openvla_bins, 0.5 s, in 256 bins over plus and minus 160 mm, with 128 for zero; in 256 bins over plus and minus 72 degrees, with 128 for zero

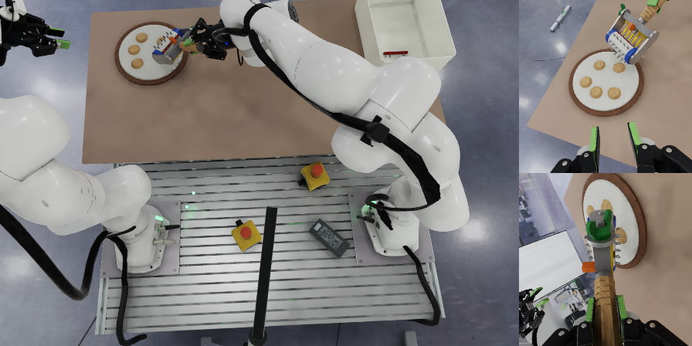R -203 -380 1078, -84 3 54, 47 54 70, 28. L -551 -375 1005, 61 -14 78, 49 84 -23, 40. Camera 1083, -1 -29 -96

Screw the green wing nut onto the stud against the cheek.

125 128 134 128 128 130 0 117 130 127 126 128 123 117
